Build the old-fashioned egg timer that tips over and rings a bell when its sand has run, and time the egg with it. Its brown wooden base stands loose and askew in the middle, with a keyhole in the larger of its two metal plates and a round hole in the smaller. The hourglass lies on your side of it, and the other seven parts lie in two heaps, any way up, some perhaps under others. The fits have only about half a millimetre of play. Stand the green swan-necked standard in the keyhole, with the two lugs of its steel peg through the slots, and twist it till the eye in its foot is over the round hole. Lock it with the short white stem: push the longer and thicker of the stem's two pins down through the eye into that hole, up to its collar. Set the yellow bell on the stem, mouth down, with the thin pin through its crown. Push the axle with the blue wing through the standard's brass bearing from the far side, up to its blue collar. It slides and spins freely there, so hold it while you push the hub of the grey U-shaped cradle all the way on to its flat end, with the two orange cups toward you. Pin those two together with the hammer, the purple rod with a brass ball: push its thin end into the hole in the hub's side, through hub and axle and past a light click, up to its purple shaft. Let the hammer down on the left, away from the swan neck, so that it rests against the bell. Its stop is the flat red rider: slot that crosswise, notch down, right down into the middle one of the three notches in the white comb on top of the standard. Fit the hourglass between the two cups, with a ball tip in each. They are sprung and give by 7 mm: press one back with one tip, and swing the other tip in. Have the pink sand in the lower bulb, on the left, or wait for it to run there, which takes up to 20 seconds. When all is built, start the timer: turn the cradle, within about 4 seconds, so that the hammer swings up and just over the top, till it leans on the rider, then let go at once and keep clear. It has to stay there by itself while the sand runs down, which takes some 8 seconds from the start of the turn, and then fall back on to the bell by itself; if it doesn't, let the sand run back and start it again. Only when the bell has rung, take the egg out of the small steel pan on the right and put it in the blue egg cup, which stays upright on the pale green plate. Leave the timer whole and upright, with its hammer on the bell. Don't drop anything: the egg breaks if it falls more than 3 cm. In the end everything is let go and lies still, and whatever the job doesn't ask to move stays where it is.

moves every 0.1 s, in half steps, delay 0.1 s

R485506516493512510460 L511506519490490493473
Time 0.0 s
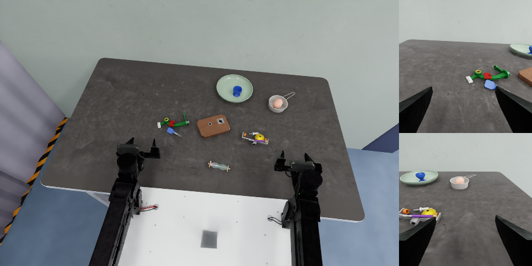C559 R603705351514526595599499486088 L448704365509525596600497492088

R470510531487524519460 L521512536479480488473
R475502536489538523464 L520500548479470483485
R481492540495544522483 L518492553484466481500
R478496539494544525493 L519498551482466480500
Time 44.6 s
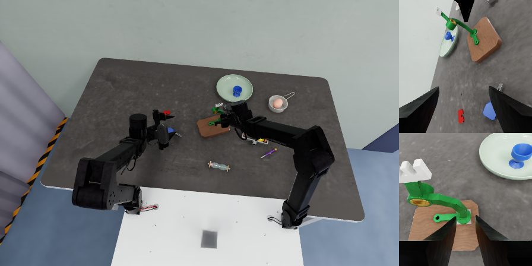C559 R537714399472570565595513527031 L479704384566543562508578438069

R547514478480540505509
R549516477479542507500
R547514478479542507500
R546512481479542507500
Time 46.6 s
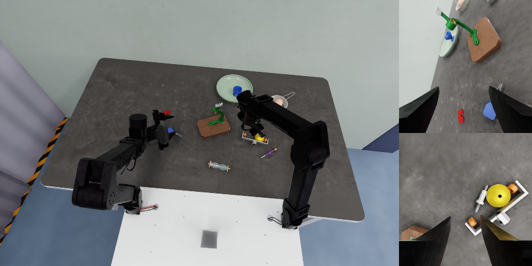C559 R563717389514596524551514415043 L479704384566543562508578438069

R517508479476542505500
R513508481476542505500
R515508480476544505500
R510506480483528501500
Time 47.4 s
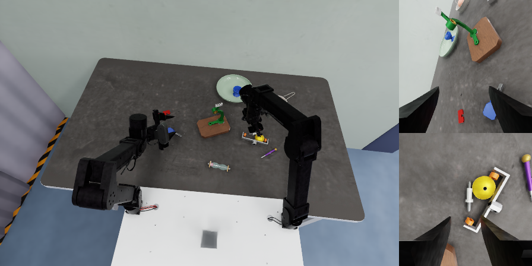C559 R566718388513599506519503402043 L479704384566543562508578438069

R506506489494502496500
R506504489495500498500
R504502494
R503502497
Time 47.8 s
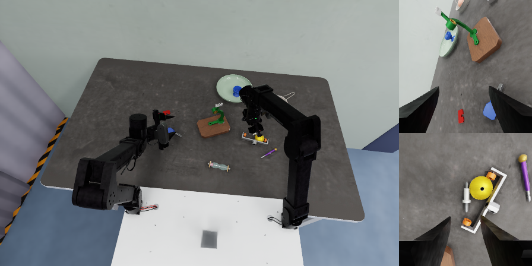C559 R566718387514599503519501402043 L479704384566543562508578438069

hold
hold
R502514499499500498480
R503528501500502496480
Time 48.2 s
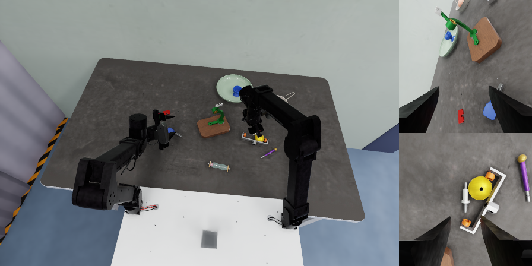C559 R566719386514599503519500402039 L479704384566543562508578438069

R504536505503502497489
R503534505
R501526506
R501522506501502497500
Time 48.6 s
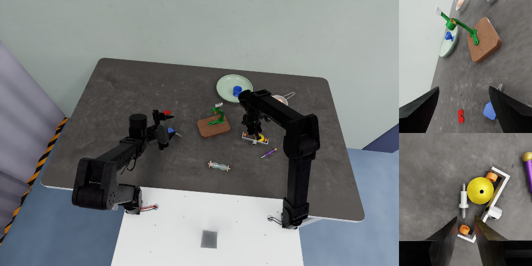C559 R567724386515599503519500402024 L479704384566543562508578438069

R503520505
R504518505
R504518505
R504518505
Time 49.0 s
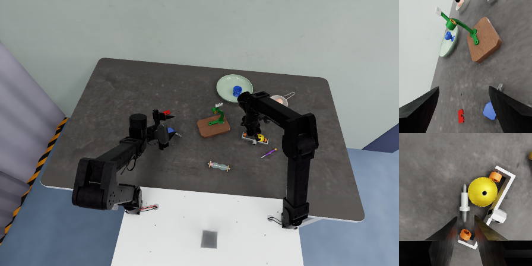C559 R567727386516599502518500402024 L479704384566543562508578438069

R503514503
R502512504
R502508504502500499477
R502506504502500499477
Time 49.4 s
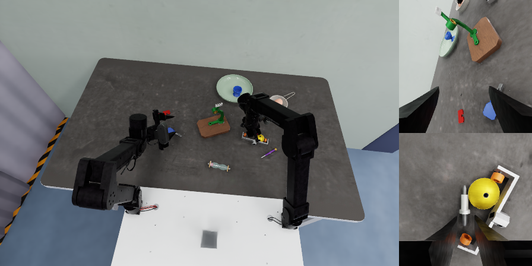C559 R567729386516599503518500402017 L479704384566543562508578438069

R502504504502500499490
R502502504502500499495
R501502502501500497495
R501502502501500497495
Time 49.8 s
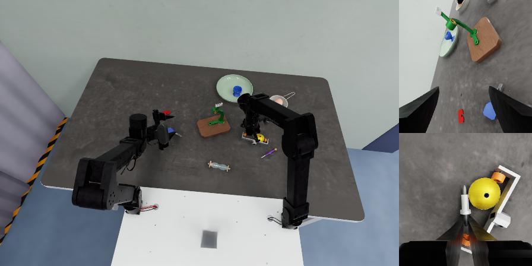C559 R567730387516599503518500402006 L479704384566543562508578438069

R501502502
hold
hold
hold
hold
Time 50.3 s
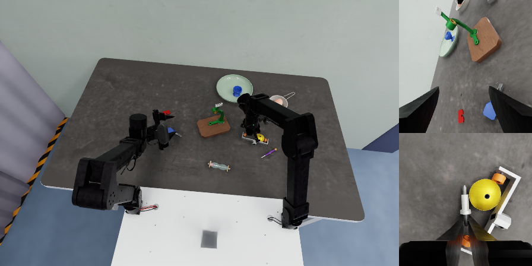C559 R568730387517598503518500402006 L479704384566543562508578438069

hold
R500476500
R502452499
R506436493504498498495
R509432487505494497495
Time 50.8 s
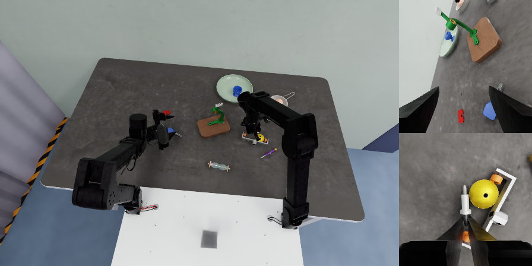C559 R568725387517598503518500402006 L479704384566543562508578438069

R517440475511486490495
R522448466516480486495
R520456467519478484495 L528490494489502496460
R517464475520478486495 L556478487478504495460
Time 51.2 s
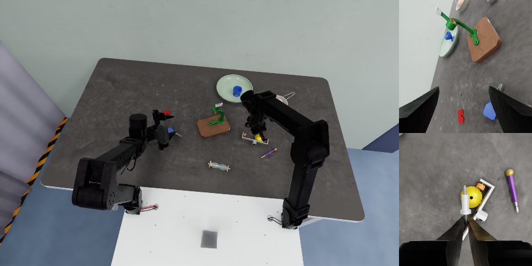C559 R571715381522597512526506404006 L479704384566543562508578437063

R514468478518480487495 L565476483472502493473
R510468480518480487495 L561482480468500493492
R509468481520478486495 L563484480465500492500
R507470481518480487495 L559484484468500493500
